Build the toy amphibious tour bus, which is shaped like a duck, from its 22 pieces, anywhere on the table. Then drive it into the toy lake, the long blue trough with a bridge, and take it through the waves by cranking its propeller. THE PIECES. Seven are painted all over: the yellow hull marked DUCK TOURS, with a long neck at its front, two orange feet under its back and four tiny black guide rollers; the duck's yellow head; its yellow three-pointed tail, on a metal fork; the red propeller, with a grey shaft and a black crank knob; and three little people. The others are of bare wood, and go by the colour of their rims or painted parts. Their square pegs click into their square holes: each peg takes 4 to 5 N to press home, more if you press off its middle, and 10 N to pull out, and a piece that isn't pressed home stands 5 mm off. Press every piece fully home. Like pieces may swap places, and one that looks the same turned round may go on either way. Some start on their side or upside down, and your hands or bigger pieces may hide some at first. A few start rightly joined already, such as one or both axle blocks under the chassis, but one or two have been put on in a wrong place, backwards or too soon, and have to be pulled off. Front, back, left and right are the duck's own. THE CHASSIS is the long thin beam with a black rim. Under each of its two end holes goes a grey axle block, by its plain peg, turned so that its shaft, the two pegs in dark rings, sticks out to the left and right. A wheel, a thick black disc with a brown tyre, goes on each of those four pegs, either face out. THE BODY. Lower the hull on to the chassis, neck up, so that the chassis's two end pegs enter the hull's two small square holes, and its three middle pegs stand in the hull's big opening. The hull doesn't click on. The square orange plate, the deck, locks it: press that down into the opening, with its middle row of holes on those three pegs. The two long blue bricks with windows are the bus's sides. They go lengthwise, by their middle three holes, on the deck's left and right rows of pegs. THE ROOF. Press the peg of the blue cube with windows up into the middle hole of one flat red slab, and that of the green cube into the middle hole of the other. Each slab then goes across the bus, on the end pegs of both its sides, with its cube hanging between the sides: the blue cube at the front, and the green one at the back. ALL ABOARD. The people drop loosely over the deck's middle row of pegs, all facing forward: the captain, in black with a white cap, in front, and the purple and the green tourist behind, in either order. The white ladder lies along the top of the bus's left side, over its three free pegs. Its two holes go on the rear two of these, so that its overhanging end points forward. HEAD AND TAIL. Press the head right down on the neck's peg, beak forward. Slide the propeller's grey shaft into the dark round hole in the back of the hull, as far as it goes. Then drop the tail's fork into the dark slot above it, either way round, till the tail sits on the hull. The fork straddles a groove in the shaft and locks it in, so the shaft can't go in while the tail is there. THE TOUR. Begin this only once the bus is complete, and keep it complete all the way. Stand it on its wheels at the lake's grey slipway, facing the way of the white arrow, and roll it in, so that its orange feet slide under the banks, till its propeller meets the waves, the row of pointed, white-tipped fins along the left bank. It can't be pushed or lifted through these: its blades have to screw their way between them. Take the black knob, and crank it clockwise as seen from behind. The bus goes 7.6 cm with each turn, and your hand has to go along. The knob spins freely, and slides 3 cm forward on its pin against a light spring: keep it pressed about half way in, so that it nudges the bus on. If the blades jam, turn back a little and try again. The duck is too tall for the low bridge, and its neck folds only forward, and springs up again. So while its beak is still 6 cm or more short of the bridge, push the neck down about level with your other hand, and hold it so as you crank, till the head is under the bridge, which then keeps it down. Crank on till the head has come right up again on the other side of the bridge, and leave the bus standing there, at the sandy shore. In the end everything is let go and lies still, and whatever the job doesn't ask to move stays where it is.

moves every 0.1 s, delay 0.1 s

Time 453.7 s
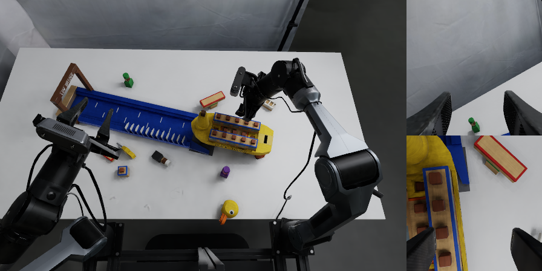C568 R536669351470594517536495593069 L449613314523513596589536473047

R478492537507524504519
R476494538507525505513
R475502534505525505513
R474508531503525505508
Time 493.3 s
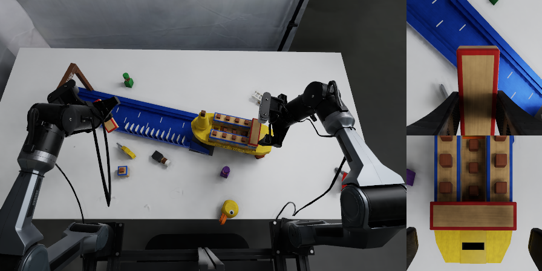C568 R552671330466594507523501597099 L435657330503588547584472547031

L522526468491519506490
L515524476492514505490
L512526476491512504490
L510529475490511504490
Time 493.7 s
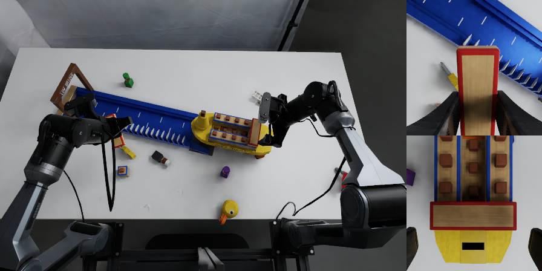C568 R552671330466594507523501597099 L441663321506592539593480532031

L509529476490510504490
L507531474489510504490
L505534472487510505490
L504533473487509505490
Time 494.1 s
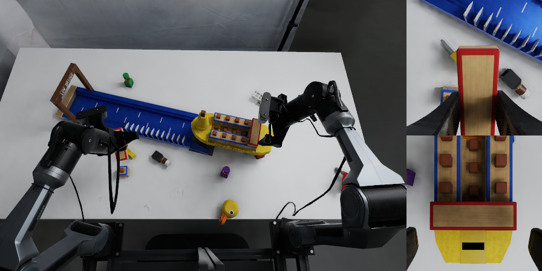C568 R552671330466594507523501597099 L444672313506596527596487523031

L502534472486508505490
L500535473486507505490
L499534474486506504490
L500525481490504503490
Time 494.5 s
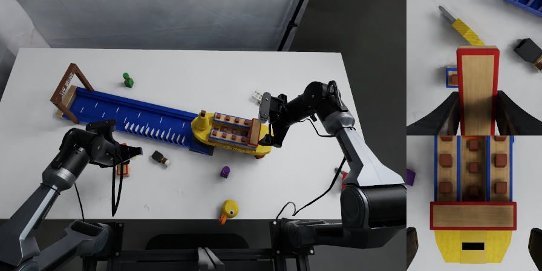C568 R552671330466594507523501597099 L444681305503599514598494517031

L500522485492503502490
L500521488493502502490
L500521489494502502490
L501519491495502502490
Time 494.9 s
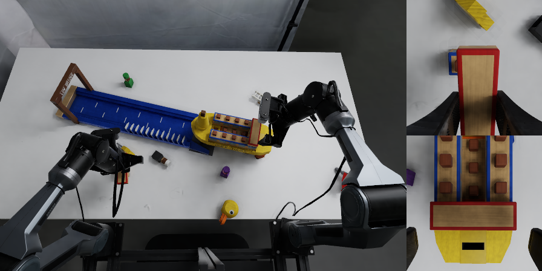C568 R552671330466594507523501597099 L443687299501600505599498515031

L501516494496502501490
L501513496497502501490
L501513497
L502514498
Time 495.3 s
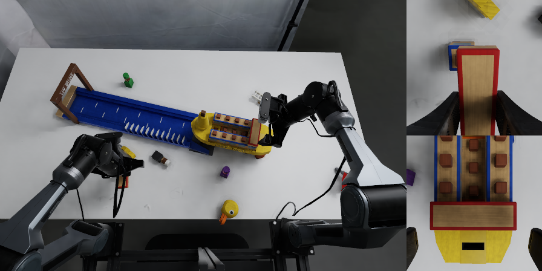C568 R552671330466594507523501597099 L443690297500600501599500513031

L502515499
L502514499
L502510499
L502508499
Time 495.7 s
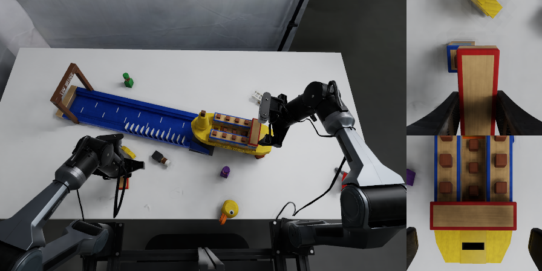C568 R552671330466594507523501597099 L443693297500600501599500513031

L502506499
L502506499
L502506499
L502506499
L502506499
L502506499
L501505499
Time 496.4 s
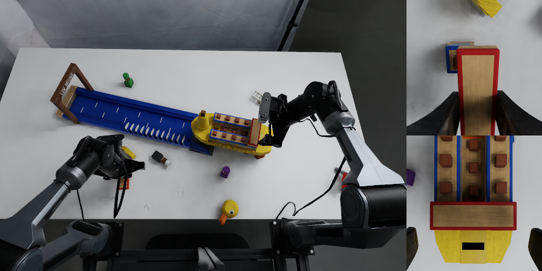C568 R552671330466594507523501597099 L443693297500600501599500513031

L500503500
hold
hold
hold
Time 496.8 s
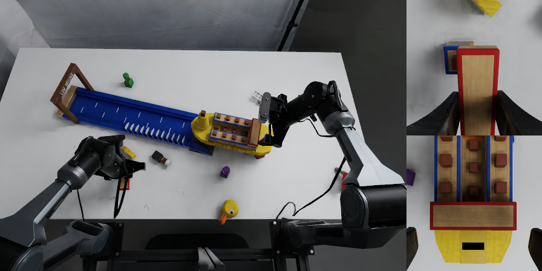C568 R552671330466594507523501597099 L443694297500600501599500512031

L497501503
L494501506
L491501510
L490500513
L491498514
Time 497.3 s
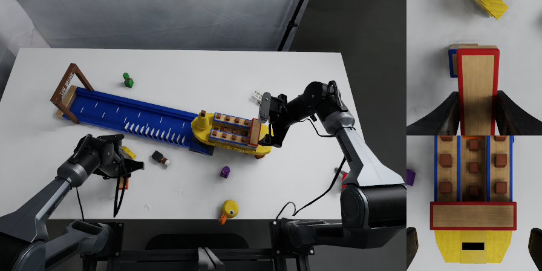C568 R552671330466594507523501597099 L441695298499600499599501512031

L493499513
L494500512
L495501511
L496501509
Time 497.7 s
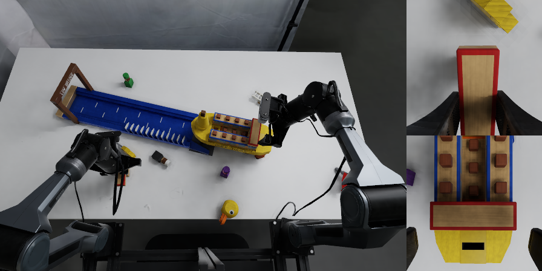C568 R552671330466594507523501597099 L439696300499600499599501511031

L497502507
L498503506
L499502505
L499501503
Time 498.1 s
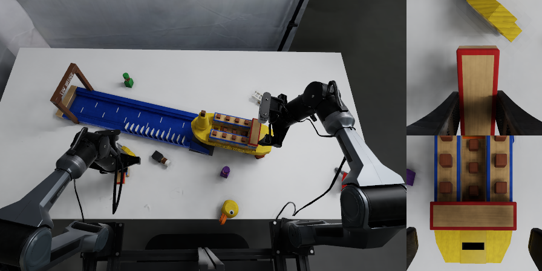C568 R552671330466594507523501597099 L438697302500600500599500511031

hold
hold
hold
hold
